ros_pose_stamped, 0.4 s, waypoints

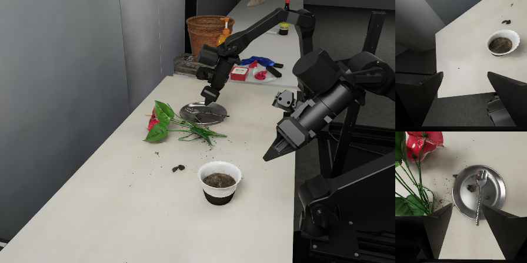R 391 -206 113, 38 -11 -92, -6 -99 9, 57. L 126 346 268, 62 25 -75, -19 -88 -44, 86. Camera 135 946 669, 22 -83 -51, -97 -25 0
right_pose: {position: {x: 0.3908, y: -0.2062, z: 0.1133}, orientation: {x: 0.979, y: -0.022, z: 0.194, w: 0.050}}
right_gripper: {position: 0.0568}
left_pose: {position: {x: 0.1263, y: 0.3461, z: 0.2678}, orientation: {x: -0.920, y: 0.162, z: -0.304, w: 0.187}}
left_gripper: {position: 0.0860}

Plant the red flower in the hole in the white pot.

right_pose: {position: {x: 0.3915, y: -0.1845, z: 0.1243}, orientation: {x: 0.986, y: -0.001, z: 0.160, w: 0.054}}
right_gripper: {position: 0.0580}
left_pose: {position: {x: 0.1264, y: 0.3461, z: 0.2678}, orientation: {x: -0.920, y: 0.163, z: -0.304, w: 0.187}}
